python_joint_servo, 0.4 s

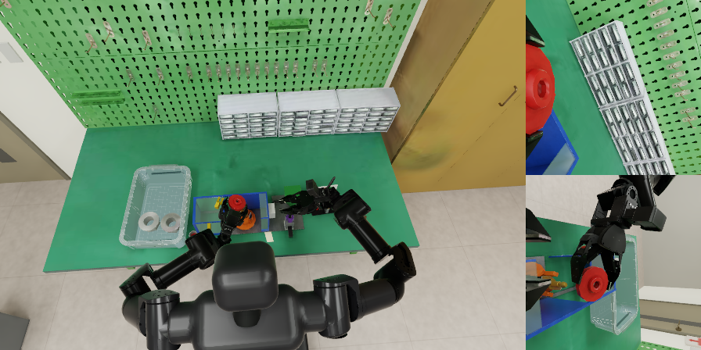R joints -22 -59 33 -101 -43 11 60, 441 -154 284, 8 92 -38, 100 -9 -2, 36. L joints -23 38 -60 -112 34 20 41, 514 39 212, 93 -29 -21, -34 -90 -28, 79. Camera -109 -39 1425, 53 -3 -85, -8 -100 -1
right.servo_j([-0.385, -1.022, 0.584, -1.761, -0.746, 0.184, 1.039])
right.gripper.move(0.036)
left.servo_j([-0.401, 0.664, -1.054, -1.958, 0.600, 0.356, 0.709])
left.gripper.move(0.079)

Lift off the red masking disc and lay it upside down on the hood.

right.servo_j([-0.467, -0.993, 0.601, -1.728, -0.736, 0.202, 1.083])
left.servo_j([-0.766, 0.921, -1.323, -2.178, 0.245, 0.768, 0.342])
left.gripper.move(0.063)
